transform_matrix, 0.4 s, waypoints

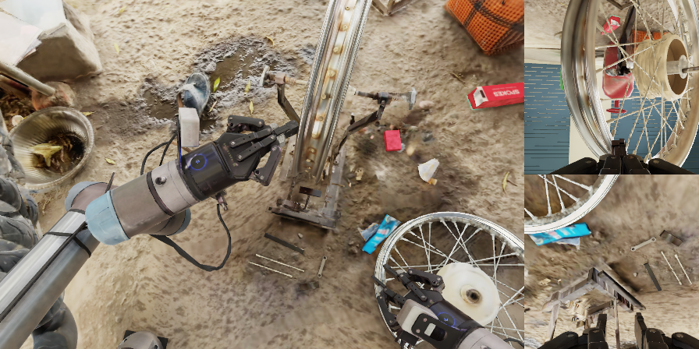R 348 -300 255, 45 45 -77, -71 70 0, 31. L 551 -67 499, 58 -82 3, 82 58 -3, 0. Camera 365 -77 851, 29 11 -95, 15 -99 -7
right matrix: -0.539 -0.710 0.454 0.348 -0.547 0.705 0.452 -0.300 -0.641 -0.004 -0.768 0.255; gripper: 0.031
left matrix: -0.007 0.816 0.578 0.551 -0.045 0.577 -0.816 -0.067 -0.999 -0.032 0.032 0.499; gripper: 0.000

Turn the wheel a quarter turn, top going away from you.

right matrix: -0.539 -0.709 0.454 0.348 -0.547 0.705 0.452 -0.300 -0.641 -0.004 -0.768 0.255
left matrix: -0.003 0.818 0.575 0.579 -0.044 0.574 -0.818 -0.074 -0.999 -0.028 0.034 0.535
